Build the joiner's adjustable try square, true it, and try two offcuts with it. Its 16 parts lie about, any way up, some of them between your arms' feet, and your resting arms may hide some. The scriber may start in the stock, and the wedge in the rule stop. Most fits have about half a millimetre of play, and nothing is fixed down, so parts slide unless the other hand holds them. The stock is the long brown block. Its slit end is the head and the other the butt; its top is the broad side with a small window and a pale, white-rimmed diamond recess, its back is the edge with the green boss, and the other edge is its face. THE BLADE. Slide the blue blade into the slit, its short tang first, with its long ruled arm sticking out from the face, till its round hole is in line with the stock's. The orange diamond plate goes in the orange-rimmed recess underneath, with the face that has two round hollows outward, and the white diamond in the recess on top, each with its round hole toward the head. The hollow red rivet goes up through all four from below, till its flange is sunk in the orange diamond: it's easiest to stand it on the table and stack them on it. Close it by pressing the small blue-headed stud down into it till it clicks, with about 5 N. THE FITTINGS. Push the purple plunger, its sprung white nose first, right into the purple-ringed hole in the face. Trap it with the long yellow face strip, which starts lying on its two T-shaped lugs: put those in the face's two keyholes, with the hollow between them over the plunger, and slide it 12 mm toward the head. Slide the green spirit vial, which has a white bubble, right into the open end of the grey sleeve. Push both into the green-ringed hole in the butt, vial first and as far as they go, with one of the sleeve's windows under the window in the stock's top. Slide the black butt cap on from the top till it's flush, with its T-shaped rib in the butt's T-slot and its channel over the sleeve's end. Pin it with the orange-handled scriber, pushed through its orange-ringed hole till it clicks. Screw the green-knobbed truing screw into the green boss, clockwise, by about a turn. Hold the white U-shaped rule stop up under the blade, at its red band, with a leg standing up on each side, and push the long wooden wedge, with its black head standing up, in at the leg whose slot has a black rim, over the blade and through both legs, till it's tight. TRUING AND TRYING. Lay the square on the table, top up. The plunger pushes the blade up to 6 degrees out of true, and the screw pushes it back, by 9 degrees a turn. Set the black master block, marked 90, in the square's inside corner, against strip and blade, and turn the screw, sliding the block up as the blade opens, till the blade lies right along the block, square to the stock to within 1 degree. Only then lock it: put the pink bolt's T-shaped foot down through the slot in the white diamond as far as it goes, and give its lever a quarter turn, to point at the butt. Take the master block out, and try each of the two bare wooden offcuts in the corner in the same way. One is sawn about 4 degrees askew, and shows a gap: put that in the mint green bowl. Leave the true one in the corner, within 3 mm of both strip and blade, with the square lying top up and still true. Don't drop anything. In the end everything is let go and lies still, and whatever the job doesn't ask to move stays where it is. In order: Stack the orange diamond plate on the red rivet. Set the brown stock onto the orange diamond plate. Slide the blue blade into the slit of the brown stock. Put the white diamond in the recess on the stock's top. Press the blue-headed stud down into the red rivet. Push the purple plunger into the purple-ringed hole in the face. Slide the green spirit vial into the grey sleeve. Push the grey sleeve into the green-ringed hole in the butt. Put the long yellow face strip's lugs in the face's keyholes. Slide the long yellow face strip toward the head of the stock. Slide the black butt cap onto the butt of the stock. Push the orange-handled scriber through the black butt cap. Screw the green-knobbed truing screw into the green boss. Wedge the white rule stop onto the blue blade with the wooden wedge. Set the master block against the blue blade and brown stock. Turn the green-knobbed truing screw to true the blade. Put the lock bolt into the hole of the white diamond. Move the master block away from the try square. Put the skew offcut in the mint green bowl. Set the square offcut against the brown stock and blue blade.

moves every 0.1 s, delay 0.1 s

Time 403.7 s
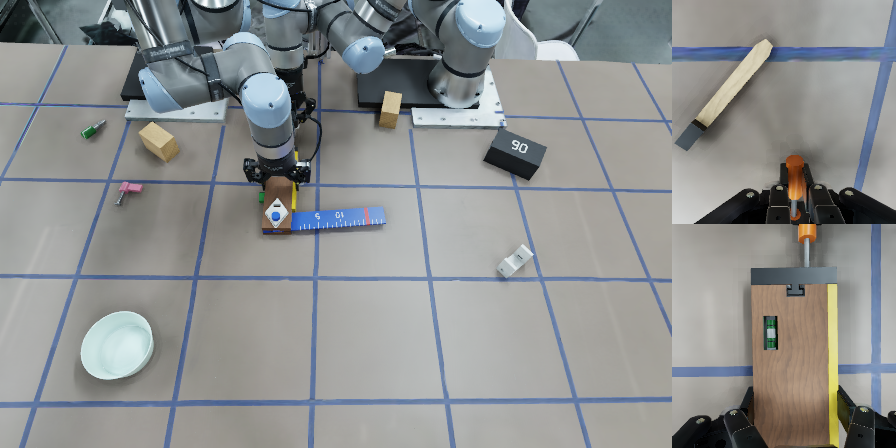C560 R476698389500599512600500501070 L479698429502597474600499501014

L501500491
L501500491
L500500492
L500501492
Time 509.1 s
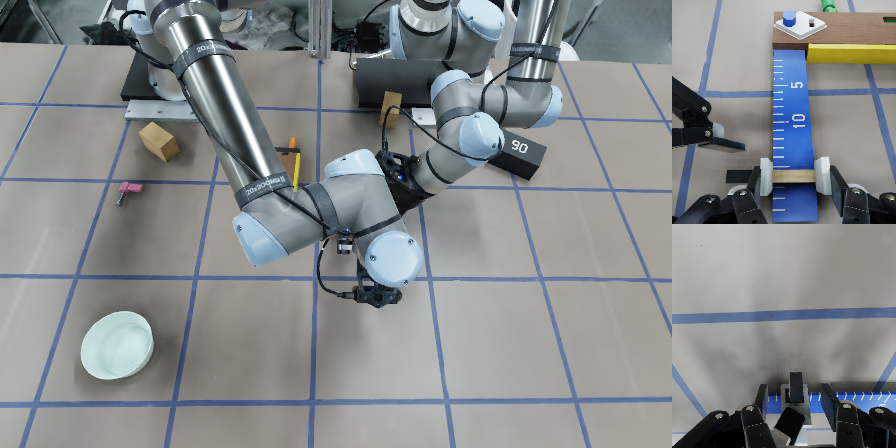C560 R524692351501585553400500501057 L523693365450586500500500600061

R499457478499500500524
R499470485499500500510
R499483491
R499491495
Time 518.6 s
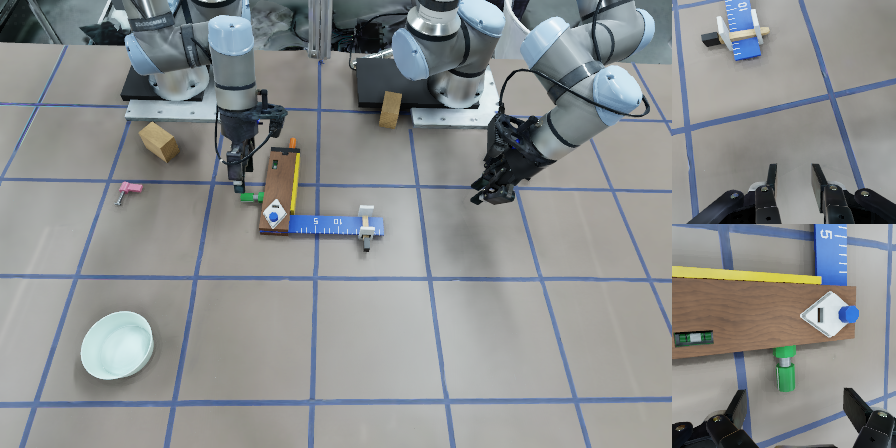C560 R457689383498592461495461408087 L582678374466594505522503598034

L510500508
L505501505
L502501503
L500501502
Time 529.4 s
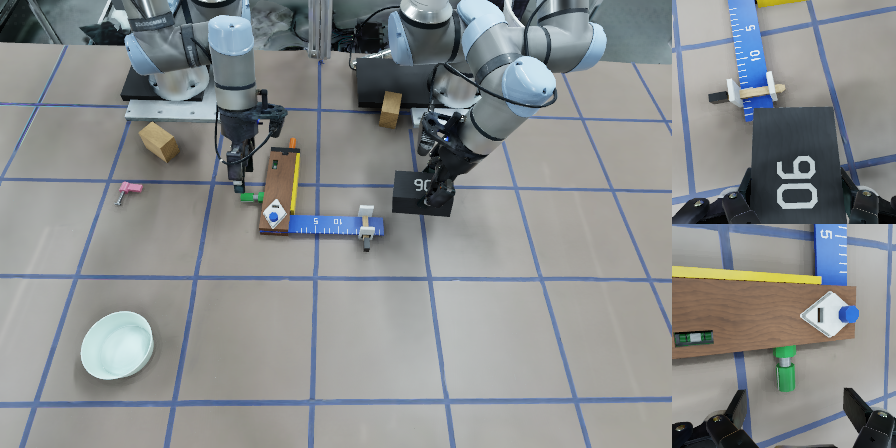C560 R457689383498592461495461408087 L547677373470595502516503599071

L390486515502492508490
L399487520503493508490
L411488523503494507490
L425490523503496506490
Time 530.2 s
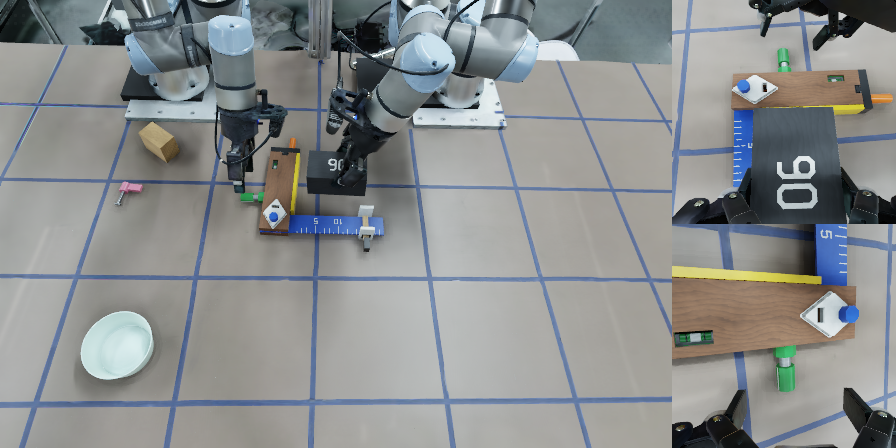C560 R457689383498592461495461408087 L504672381460591502506500600071

L492498503
L496499501
hold
hold
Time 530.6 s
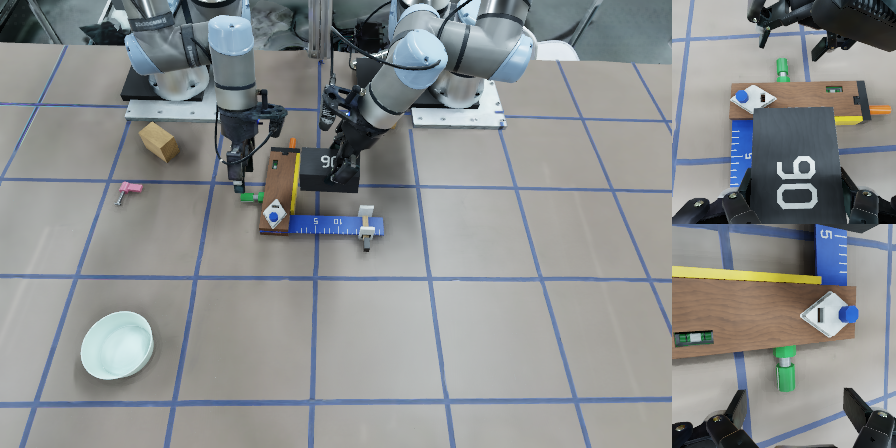C560 R457689383498592461495461408087 L502672382459591502505500600071

hold
L500511500
L500534499
L500556500
L501561501
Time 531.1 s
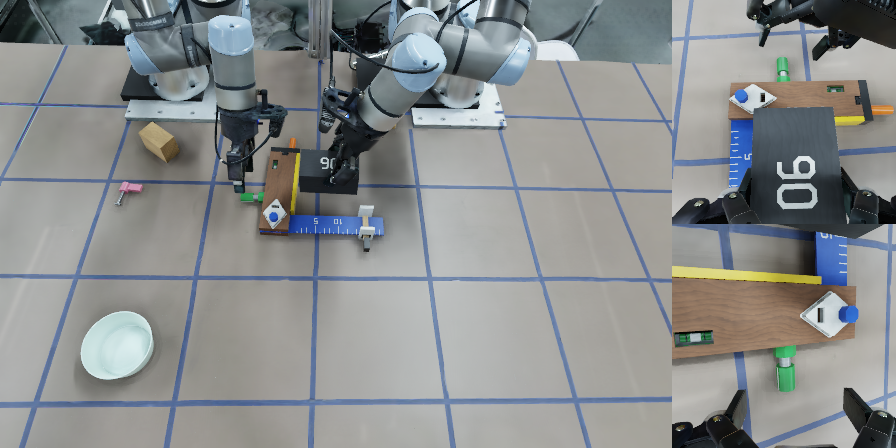C560 R457689383498592461495461408087 L502676382458591502505500600071

L501548502
L501532502
L501517501
L501509500
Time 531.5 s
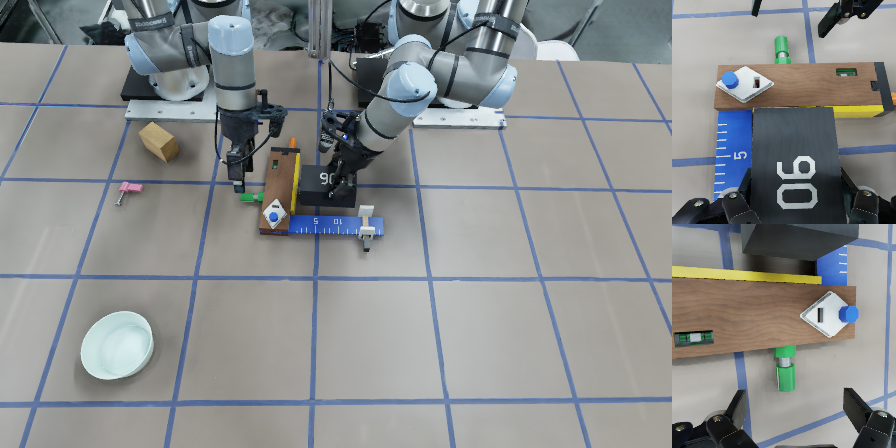C560 R457689383498592461495461408087 L502687382458591502505500600071

L501504500
L501502500
hold
hold
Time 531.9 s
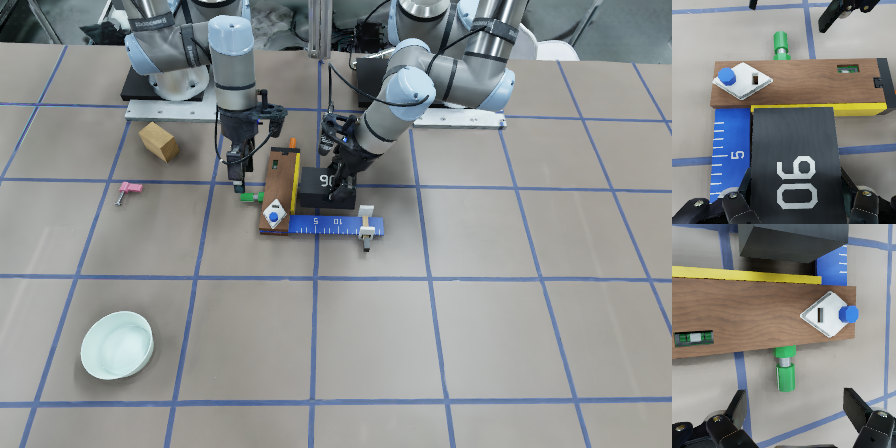C560 R457689383498592461495461408087 L502688382458591502505500600071

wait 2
L500500499
L499501499
L498502499
L498502499
L497502498
L497502498
L497502498
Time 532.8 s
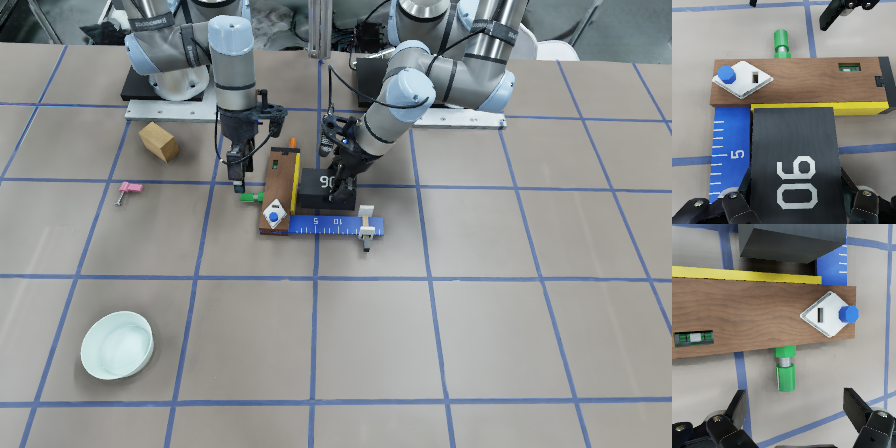C560 R457689383498592461495461408087 L502689382459591502505500600071

L497503498
L497503498
L497503498
L497503498
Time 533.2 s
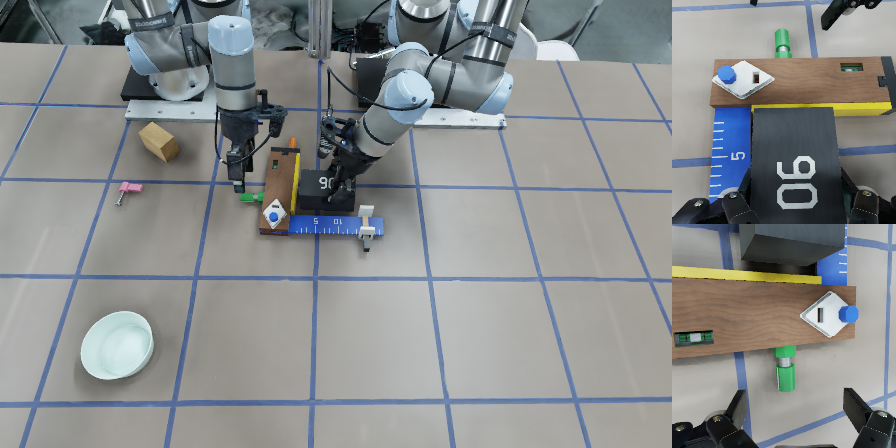C560 R457689383498592461495461408087 L501690382459591502505500600071

L496502498
L496502498
L497502498
L497503498500500501490
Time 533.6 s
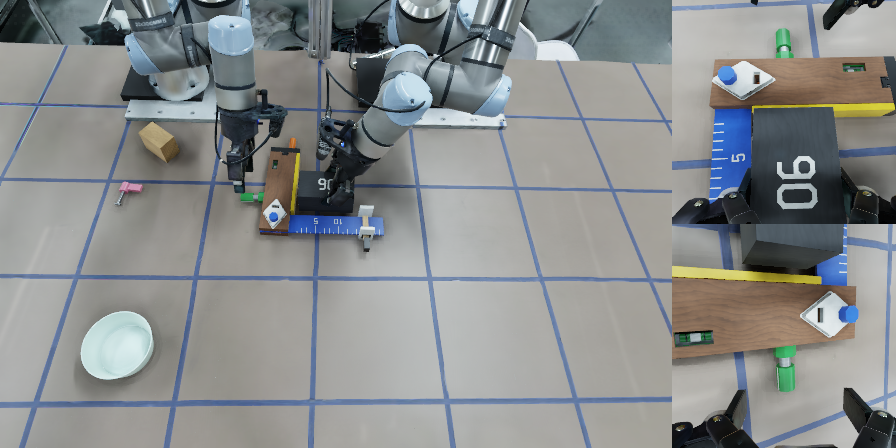C560 R457689383498592461495461408087 L501690381459591502505500600071

L497503498
L497503498
L497503498
L498503498
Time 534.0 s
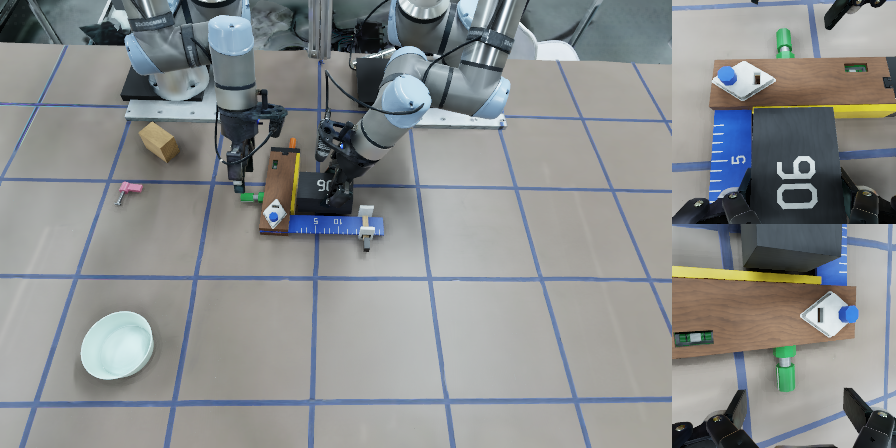C560 R457689383498592461495461408087 L500691381458591502505500600071

L498503498
L498503498
L498503498
L498503498
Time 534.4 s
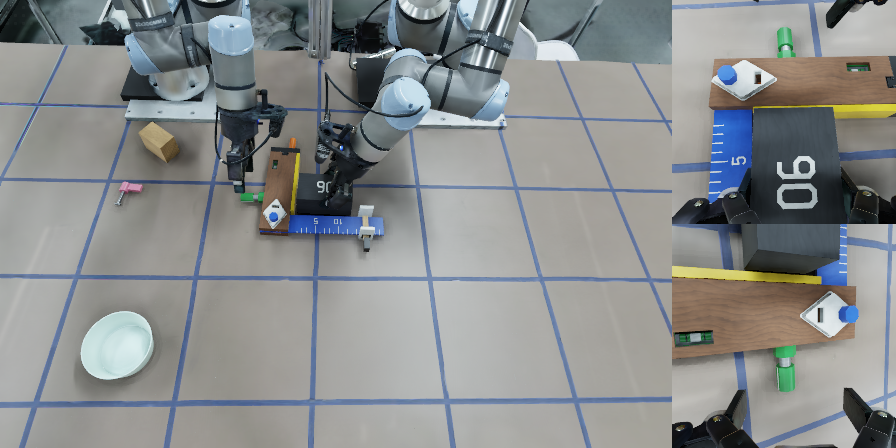C560 R457689383498592461495461408087 L500692381458591502505500600071

L498503499
L498503499
L498503499
L498504499
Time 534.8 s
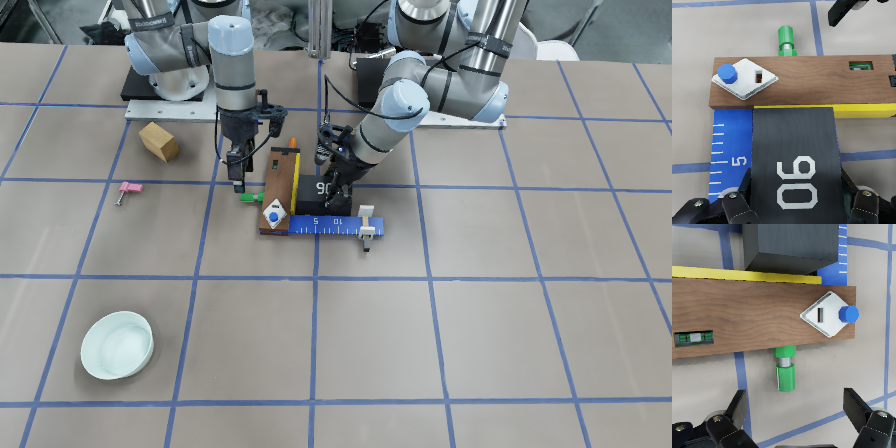C560 R457689383498592461495461408087 L500693381458591502505500600071

L498504499
L498503499
L498502500
L499502500
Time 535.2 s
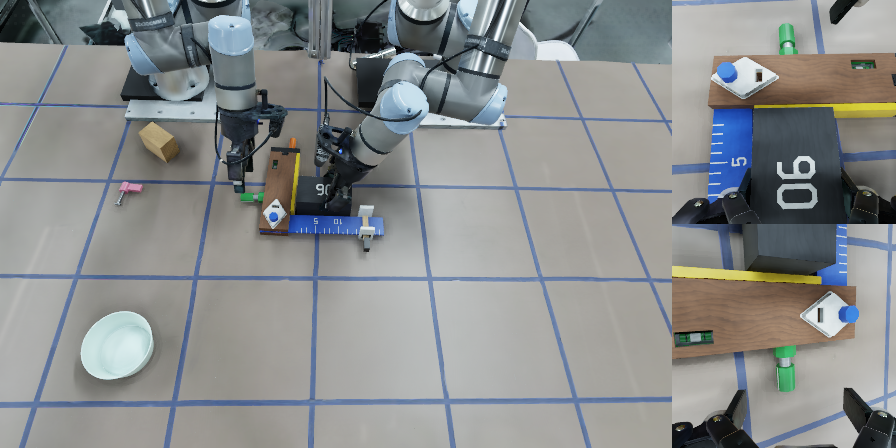C560 R457689383498592461495461408087 L500694380458591502505500600071

hold
L499501500
L499501500
L499502500
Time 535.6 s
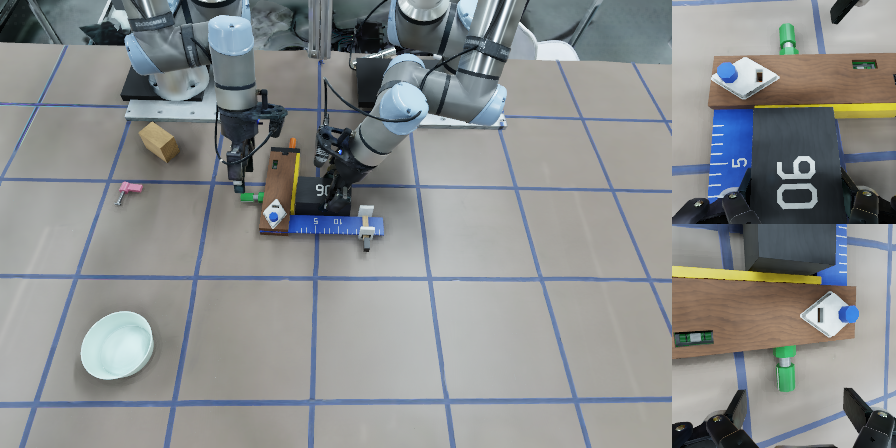C560 R457689383498592461495461408087 L499694380458591502505500600071

L500500500
hold
L501499500
L501498500
L501498500
L501498500
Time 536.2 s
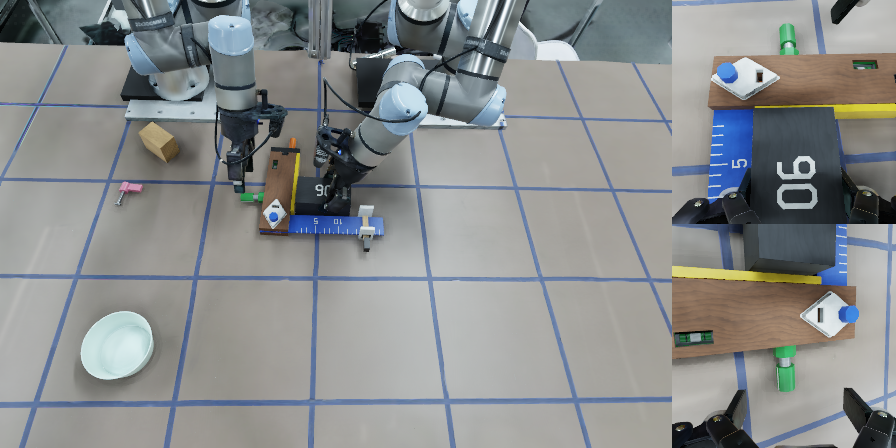C560 R457689383498592461495461408087 L499694380458591502505500600071

L501498500
L501498500
L501498499
hold
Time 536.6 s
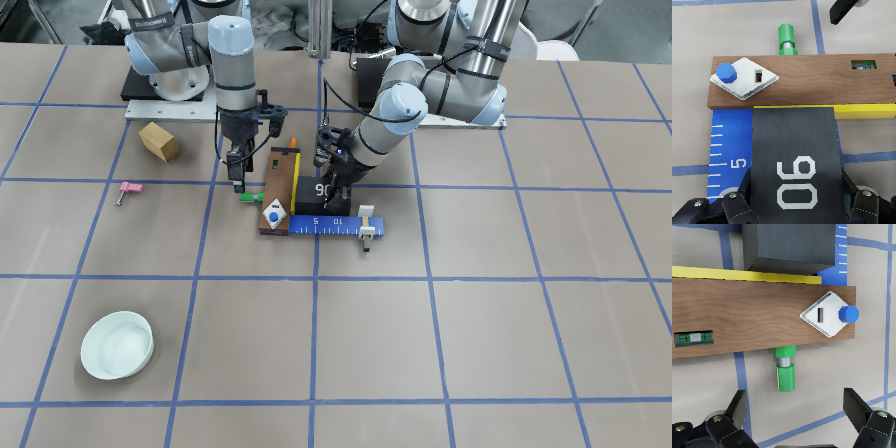C560 R457689383498592461495461408087 L499694380458591502505500600071

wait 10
L499501500
L498501500
L497502499
L496502499
L496501499
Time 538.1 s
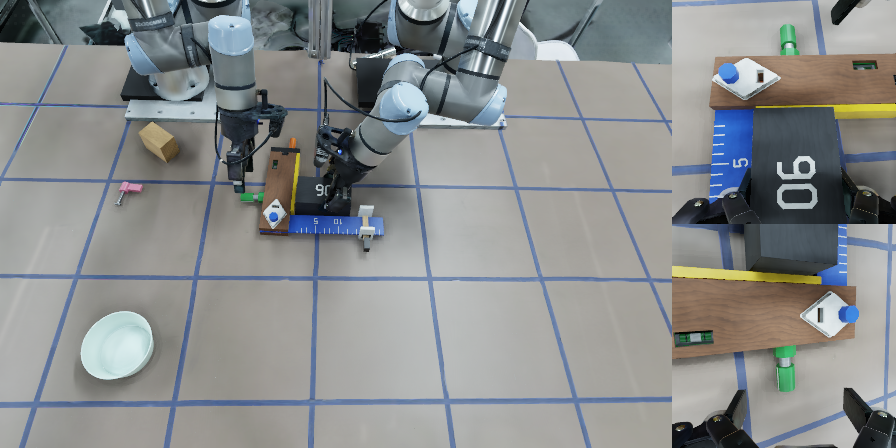C560 R457689383498592461495461408087 L499694380458591502505500600071

L496501499
L497501499
hold
hold
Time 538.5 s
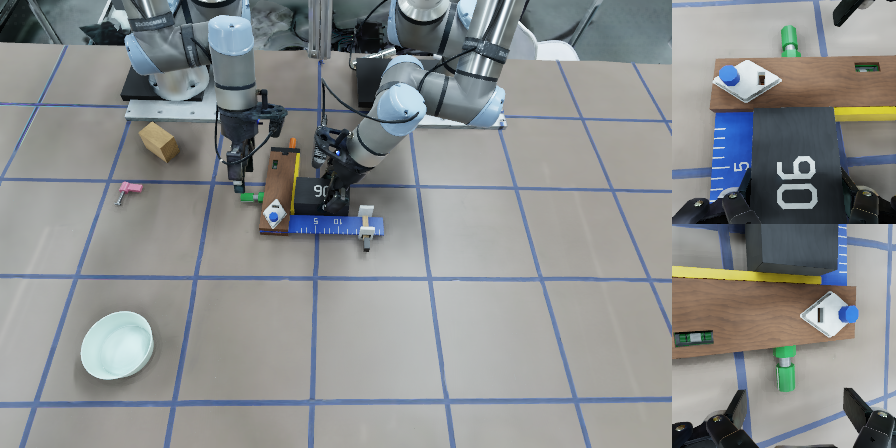C560 R457689383498592461495461408087 L498694380458591502505500600071

hold
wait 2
R500503500500500500460
R500506500500500500460
R500509500500500500460
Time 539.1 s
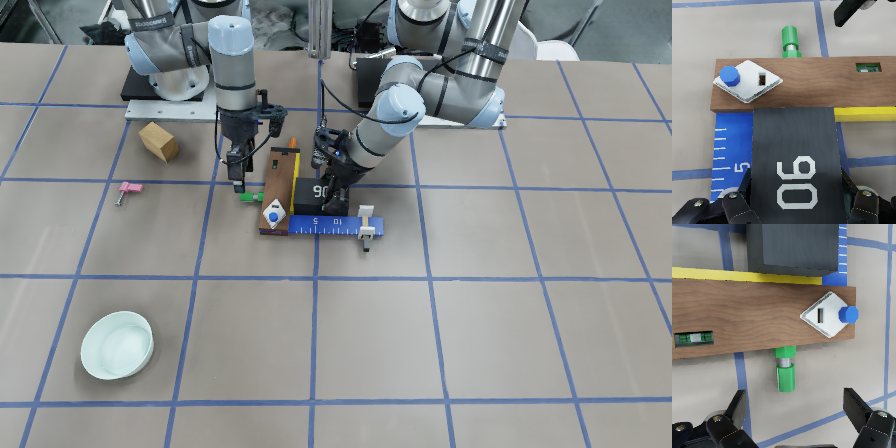C560 R457689383498592461495461408087 L498694379458591502505500600071

R500511500
R500509500500500500461
R500509500500500500475
R500509501500500500487
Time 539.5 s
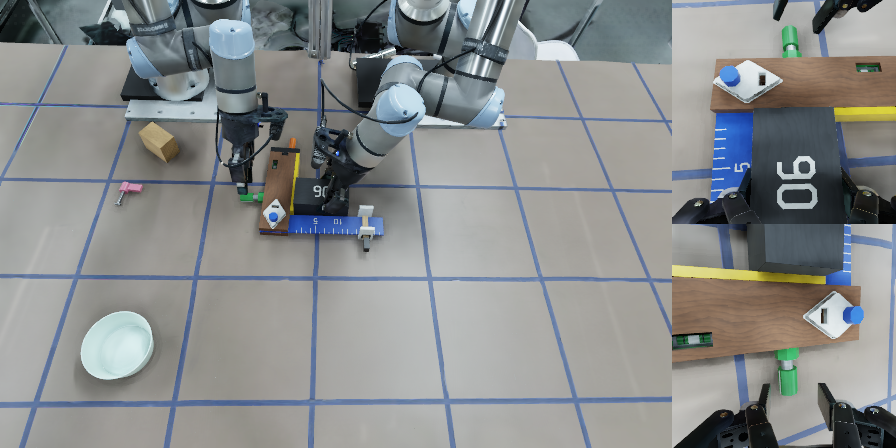C560 R457691383498592461495461408046 L498694379458591502505500600071

R499509501500500500487
R499509500
R499508500
R499508499
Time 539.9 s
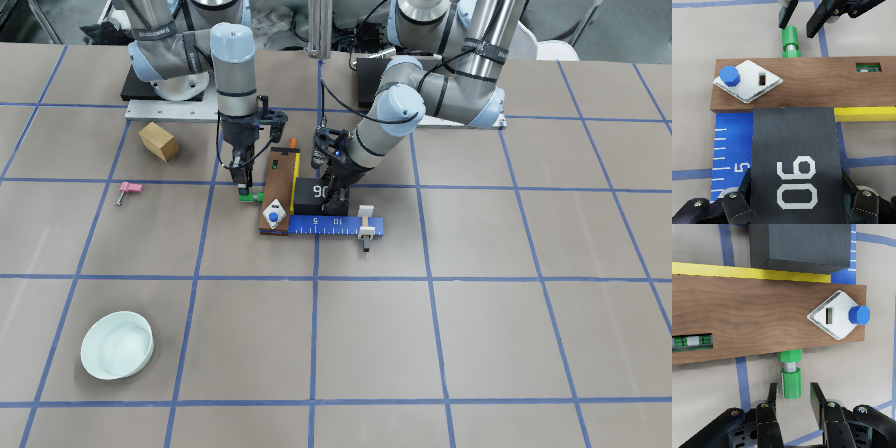C560 R457693383498592461495461408033 L498694379458591502505500600071

R500507499
R500506499
R500506499
R500505499
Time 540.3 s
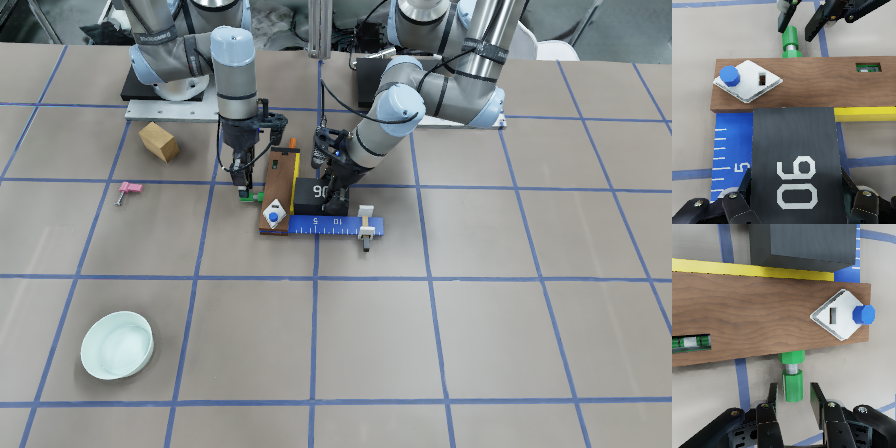C560 R457694383498592461495461408033 L498694379458591502505500600071

R500505499
R500505499
R500504499
R500504499
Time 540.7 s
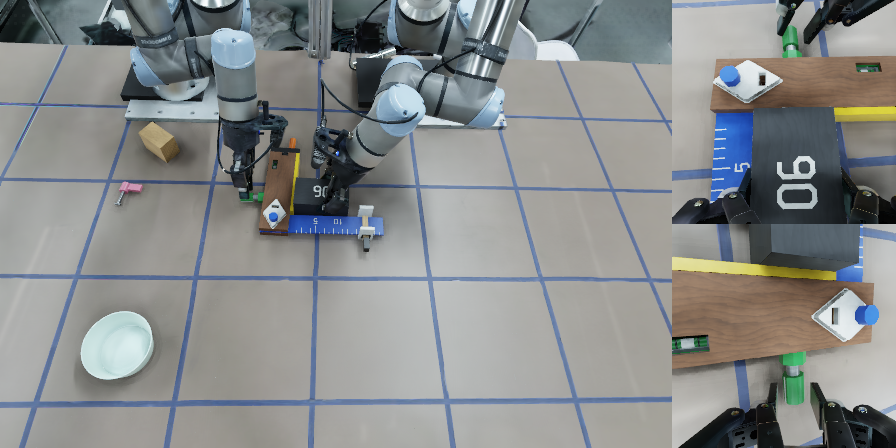C560 R457695383498592461495461408033 L498694379458591502505500600071

R500504499
R500504499
R500504498
R500504498
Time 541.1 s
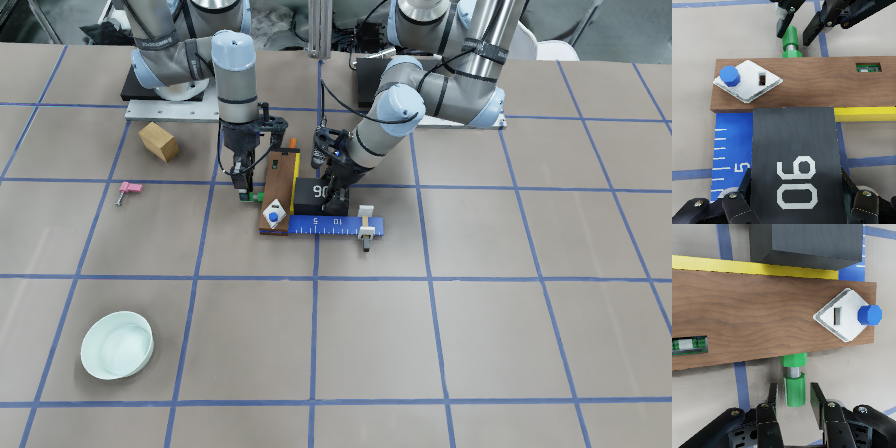C560 R457696382498592461495461408033 L498694379458591502505500600071

R500504498
R500503498
R500503499
hold
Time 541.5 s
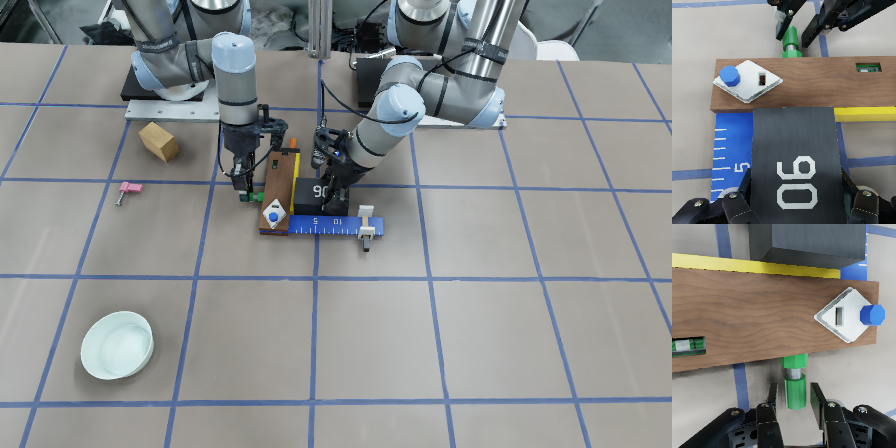C560 R457697382498592461495461408033 L498694379458591502505500600071

hold
hold
hold
hold
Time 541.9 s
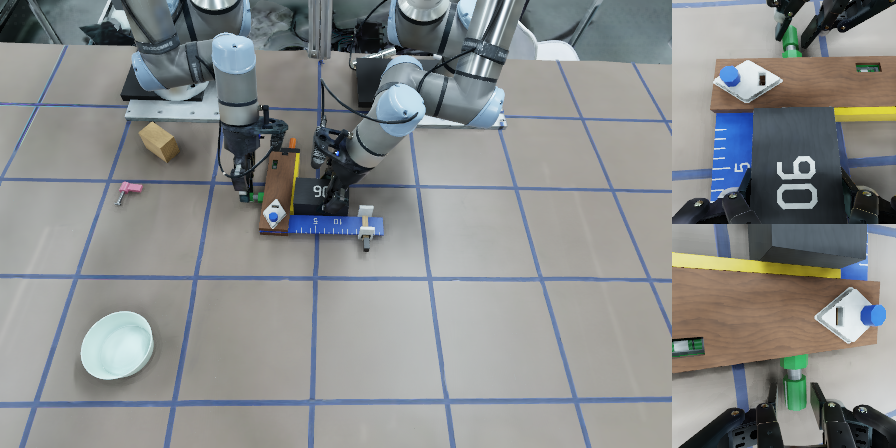C560 R457697382498592461495461408033 L498694379458591502505500600071

R500500500
hold
R499500500501499500466
R499500500501499500466
R500500500501500500466
hold
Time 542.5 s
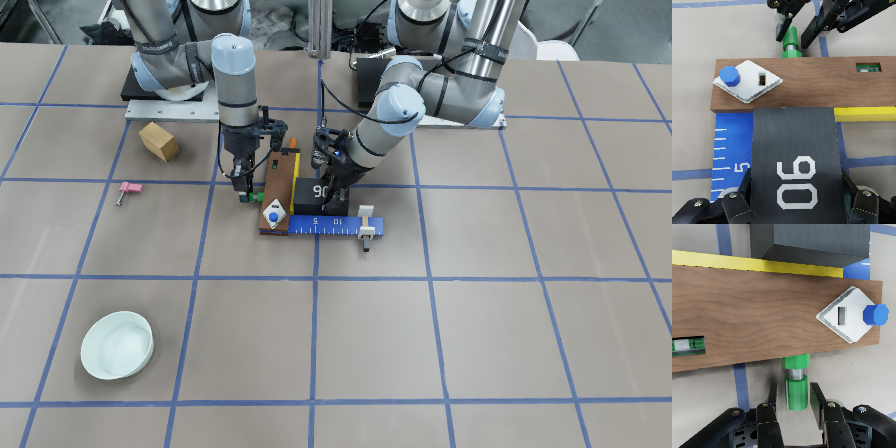C560 R456698382498592462496462408027 L498694379458591502505500600071

R501499500507500500479
R501499500514500500479
R501499500521500499479
R501499500526500499490
